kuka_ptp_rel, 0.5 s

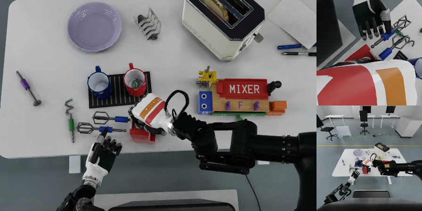R joints 70 -10 0 90 -86 1 -30, 363 91 155, -18 52 -83, 69 67 27, 0, tips -48 117 191, -56 143 210, -55 106 159, -75 108 152, -96 111 146. L joints 13 17 -54 -97 2 16 -11, 358 183 125, 91 -8 42, 41 -6 -91, 14, tips 35 118 187, 39 166 195, 42 129 142, 58 138 132, 77 146 123. Camera 166 35 1075, 26 -1 -97, -3 -100 0

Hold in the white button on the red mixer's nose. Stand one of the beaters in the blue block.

R: PTP_REL {A1 4.64, A2 -6.80, A3 4.84, A4 6.83, A5 6.34, A6 4.51, A7 -0.43}
R: GRIP(40.0)
R: SET_thumb({thumb_x -2.3, thumb_y -11.6, thumb_z 4.7})
R: SET_index({index_x -1.3, index_y 14.6, index_z 2.7})
L: PTP_REL {A1 1.85, A2 8.02, A3 0.87, A4 -8.62, A5 5.79, A6 -1.11, A7 0.19}
L: GRIP(0.0)
